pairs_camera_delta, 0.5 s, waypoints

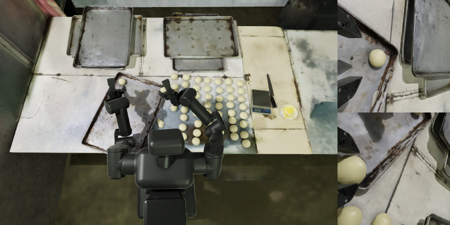R -38 -175 1330, -36 -32 88, 86 -47 18, 54. L -381 -190 1291, -9 -46 88, 99 -10 5, 72. Camera 1274, 1 -33 -95

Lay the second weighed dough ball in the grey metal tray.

R: position x=-78 y=-1 z=+45 rotation rx=-0.1 ry=-3.2 rz=-11.4 grip=-2 | L: position x=+0 y=+0 z=+0 rotation rx=+0.0 ry=-0.1 rz=+0.0
